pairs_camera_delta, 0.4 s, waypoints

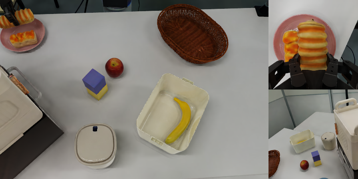R -517 -311 975, -2 43 90, -36 -85 39, 51. Camera 862, 2 -43 -90

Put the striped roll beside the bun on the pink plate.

position x=-4 y=+2 z=+15 rotation rx=+0.1 ry=+0.2 rz=-0.4 grip=-40
